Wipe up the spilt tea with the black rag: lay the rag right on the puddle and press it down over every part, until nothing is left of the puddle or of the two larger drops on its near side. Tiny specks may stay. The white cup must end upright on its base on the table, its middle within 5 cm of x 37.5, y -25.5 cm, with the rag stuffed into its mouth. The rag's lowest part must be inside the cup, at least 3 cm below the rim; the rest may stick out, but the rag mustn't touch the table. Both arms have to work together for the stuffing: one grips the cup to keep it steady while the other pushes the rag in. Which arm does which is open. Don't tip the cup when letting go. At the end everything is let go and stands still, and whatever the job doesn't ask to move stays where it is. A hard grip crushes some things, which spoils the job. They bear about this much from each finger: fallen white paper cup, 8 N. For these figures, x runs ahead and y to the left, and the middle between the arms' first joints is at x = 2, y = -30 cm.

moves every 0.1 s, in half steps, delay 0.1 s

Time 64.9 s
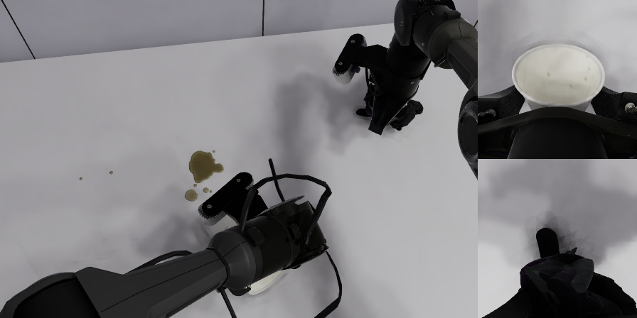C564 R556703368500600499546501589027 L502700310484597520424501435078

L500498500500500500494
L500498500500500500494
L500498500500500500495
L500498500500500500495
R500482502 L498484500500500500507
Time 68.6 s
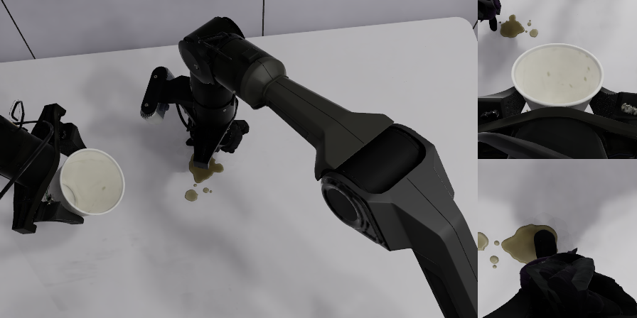C564 R486698349499600500520500598027 L445678325554584502499503400076

R475540478 L471508550504454430500
R482534489 L471506550507454432500
R488520498 L472504548511454437500
R490512498 L474502548514454441500
R494506499502500500529 L479502539512462453500
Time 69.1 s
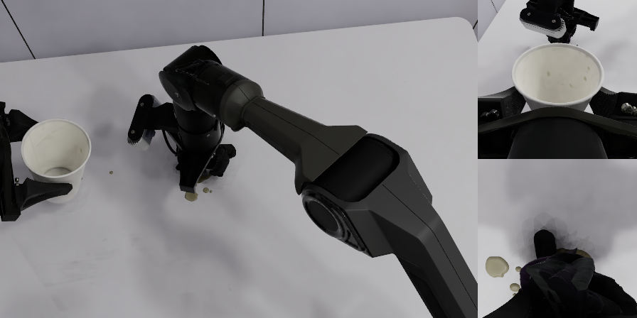C564 R484704346501600498520502598027 L437679336579553532536502407076

R494504499502500500529 L487500530510472465500
R494498499502500500538 L496500513506486479500
R494490499502498502520 L504500503502496486500
R494484499502498502523 L507502497499500492500
R496478499502498502516 L509504493497502493500
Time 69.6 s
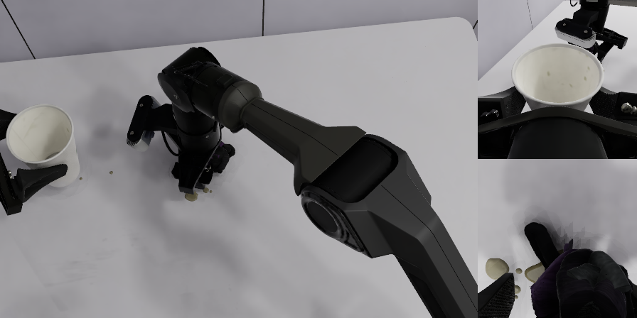C564 R484704346501600499520501598079 L435679341579541545549502413076

R496480499502500502508 L509504493497502493500
R494480501 L509504493497502493500
R494484501 L507502495497502493500
R494486499 L505502497
R494486499 L504500499
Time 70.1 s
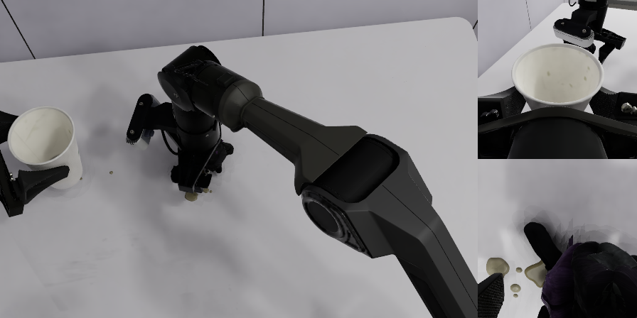C564 R484704346501600499520501598086 L436679340581540544548500412076

R496486501
R496488499
R498492500
R498496500
hold
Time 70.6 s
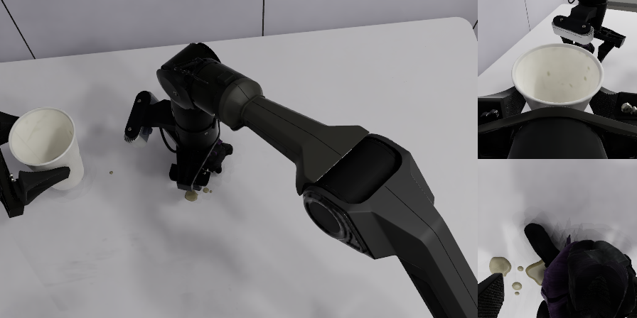C564 R483702346500600500520500598086 L436680340581539544548500412076

hold
hold
R506496503500500500490
R509492506500500500490
R509492506500500500460
R509494506498500500460
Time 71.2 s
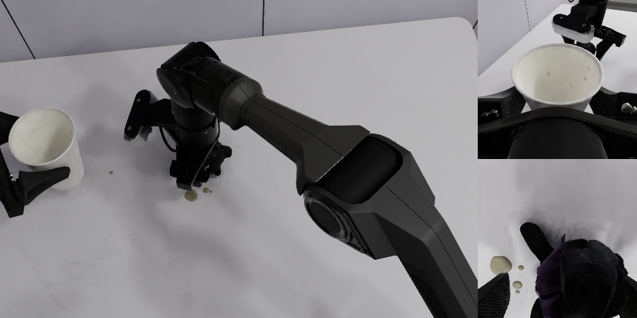C564 R483701347500600500520500598062 L436680340581539544548500412076

R508498503498500498460
R506500503500500498460
R506502503500498500468
R505504505500500500468
R504504503500500500468
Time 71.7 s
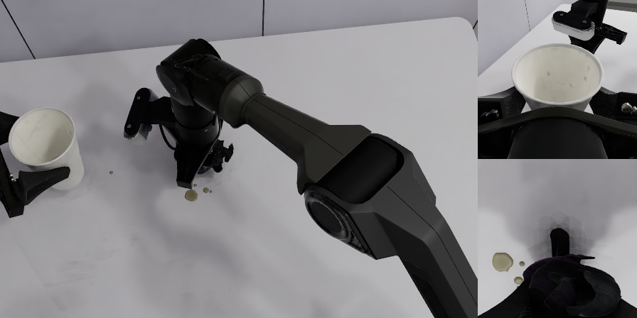C564 R483700347500600500520500598033 L436680340581539544548500412076

R504504503
hold
hold
hold
hold
